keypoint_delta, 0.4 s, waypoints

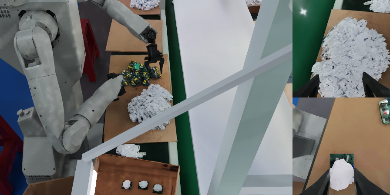R -182 1352 1321, -14 90 42, 94 -1 33, 34. L 53 1223 1370, 14 61 -78, -98 0 -17, 62. Camera 1386, 0 72 69, 100 0 0

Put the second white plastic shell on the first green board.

R500504503472500493523501510 L500500500496500500505500501
